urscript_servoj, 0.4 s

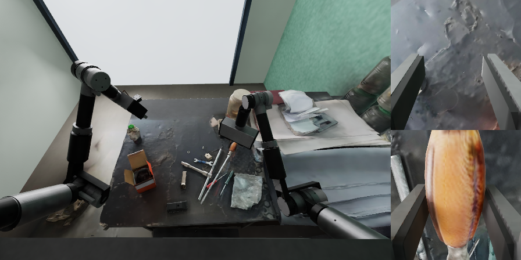R joints 132 -98 -101 -78 1 121 47, 553 -177 87, 0 -1 -100, -54 -84 1, 27. L joints -121 -95 116 -113 -13 119 0, 627 239 242, 33 -22 -92, -58 -81 -2, 32. Torso joints 544. Base. Head 0 51. Camera 146 1 742, 62 0 -78, 0 -100 0
servoj([2.3081, -1.7153, -1.7557, -1.3530, 0.0100, 2.1085, 0.8131]) # right
rq_move(170) # right
servoj([-2.1116, -1.6606, 2.0267, -1.9684, -0.2304, 2.0694, 0.0034]) # left
rq_move(155) # left
set_torso([0.544])
set_base([0.000, 0.000, 0.0000])
set_head([-0.0002, 0.8984])

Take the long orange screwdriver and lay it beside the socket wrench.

servoj([2.4247, -1.8232, -1.7061, -1.1271, -0.0723, 2.0140, 1.1736]) # right
rq_move(255) # right
servoj([-2.1560, -1.7062, 2.1466, -1.7650, -0.3994, 1.9558, 0.2806]) # left
rq_move(160) # left
set_base([0.000, 0.000, -0.0002])
set_head([-0.0001, 0.8965])
